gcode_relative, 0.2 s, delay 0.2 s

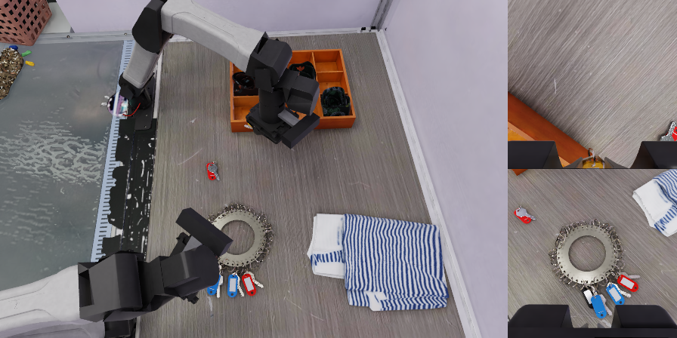R 191 -231 139, 37 42 -83, 74 -67 -1, 10. L 339 127 97, 4 -7 -100, -76 -64 1, 22. Camera 291 -361 832, 3 45 -89, 100 -7 0

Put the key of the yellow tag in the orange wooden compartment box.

T1 G91 G1 X0.0 Y0.0 Z0.0 A0.0 B0.0 C0.0 S11.6
T2 G91 G1 X9.4 Y14.0 Z2.6 A-0.7 B-0.4 C7.8 S0.0
